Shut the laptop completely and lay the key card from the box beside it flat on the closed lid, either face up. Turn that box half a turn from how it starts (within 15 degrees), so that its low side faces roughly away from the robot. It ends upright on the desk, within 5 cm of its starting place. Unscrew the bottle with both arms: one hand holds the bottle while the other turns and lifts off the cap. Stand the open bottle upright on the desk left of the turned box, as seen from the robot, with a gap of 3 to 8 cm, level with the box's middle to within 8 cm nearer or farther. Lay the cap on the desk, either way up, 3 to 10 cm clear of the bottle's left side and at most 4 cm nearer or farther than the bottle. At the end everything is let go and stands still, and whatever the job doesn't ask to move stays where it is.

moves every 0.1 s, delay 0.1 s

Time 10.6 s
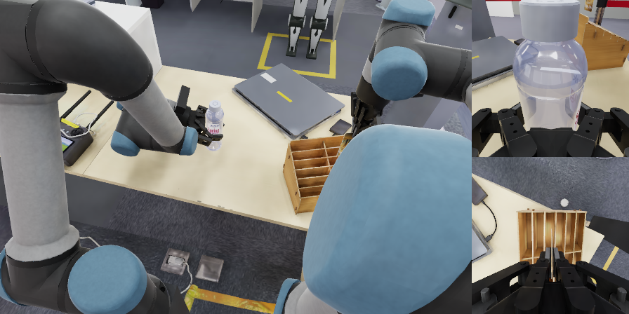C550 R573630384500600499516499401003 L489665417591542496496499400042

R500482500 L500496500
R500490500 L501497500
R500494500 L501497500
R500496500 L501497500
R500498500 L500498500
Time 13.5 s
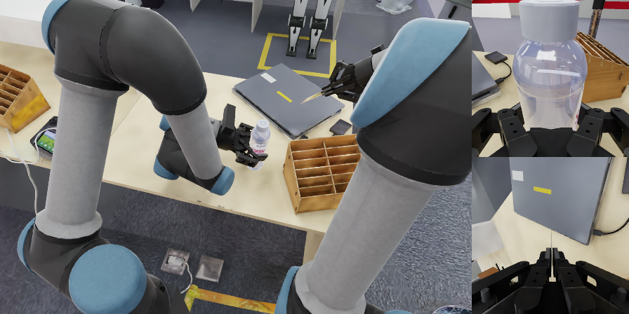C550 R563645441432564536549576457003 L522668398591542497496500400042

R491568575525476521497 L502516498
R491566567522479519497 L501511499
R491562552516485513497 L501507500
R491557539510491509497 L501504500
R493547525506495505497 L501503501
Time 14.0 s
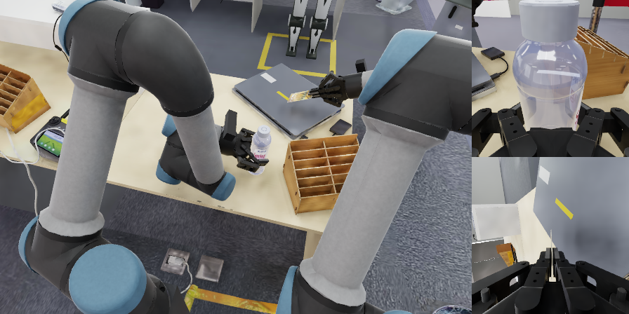C550 R561662458417545532541589482003 L523671397591542497496500400042

R494538515503497502497 L501502501
R496526508 L500502500
R498517504 L500502500
R499510502 L500502500
R499506502 L500502500
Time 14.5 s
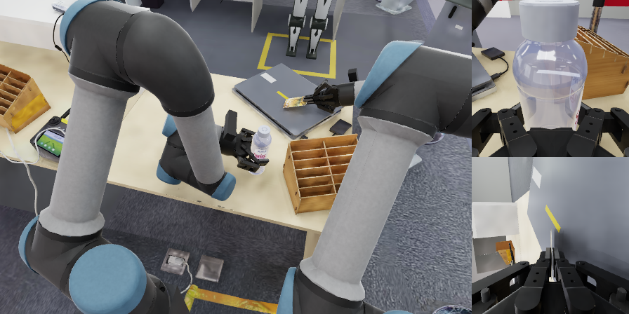C550 R560671462415542532540591485003 L523671397591542497496500400042

R499504501 L500502500
R499503501 L500502500
R499502501 L500502500
R499502501 L500502500
R500502501 L500502500
R500502501 L500502500
L500502500
L500502500
L500502500
R500501500500500500521 L500502500
R500500500500500500521 L500502500
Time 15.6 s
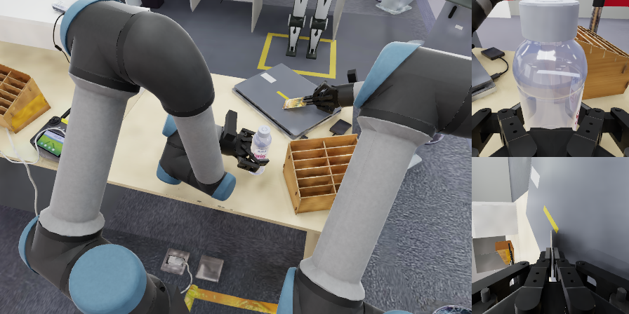C550 R559672462415542531540591486003 L523671397591542497496500400042

R500500500500500500521 L500502500
R500500500500500500521 L500502500
R507500497498500496509 L500502500
R514500495496500491500 L500502500
R525499490494500484500 L500502500
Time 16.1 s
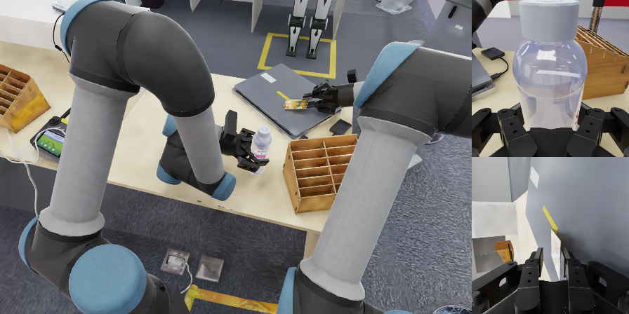C550 R560673461416545530542589484024 L523671398591542497496500400042

R535495486492499477500 L500502500
R533473477500487474500 L500502500
R528451469507474473500 L500502500
R518433457514461473500 L500502500
R510421447518451473500 L500502500
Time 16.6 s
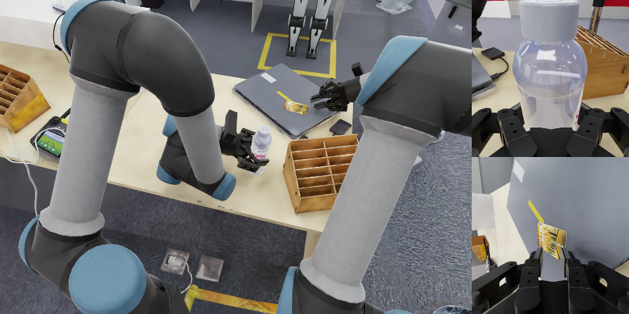C550 R568667456425563520563577491024 L523671398591542497496500400042

R503425441520445473500 L500502500
R498433439521441473500 L500502500
R493444436522439473500 L500502500
R490453434522439473500 L500502500
R488459432522438474500 L500502500
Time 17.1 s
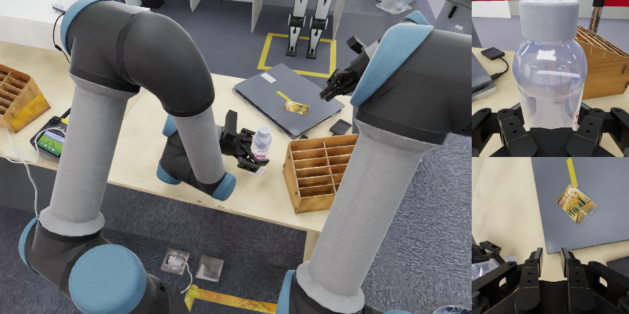C550 R568647436444583494569550552024 L523671398591542497496500400042

R487464431522439473500 L500502500
R487469429521439473500 L500502500
R487473428521439473500 L500502500
R486479419520444475491 L500502500
R485484409518448477491 L500502500
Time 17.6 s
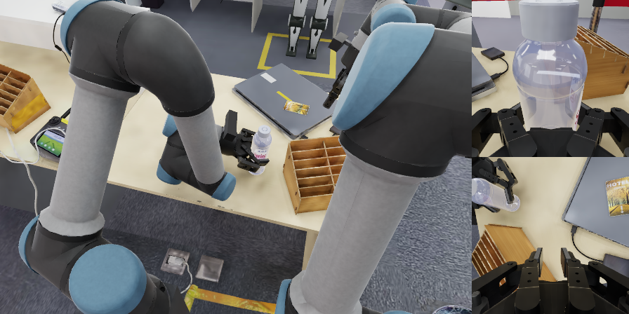C550 R563639415476596489532519593024 L523671398591542497496500400042

R484493401517453479491 L499502500
R484500395516456480490 L499502500
R486515407512465484500 L499502500
R488529420510473488500 L500502500
R491535442506483492500 L500502500
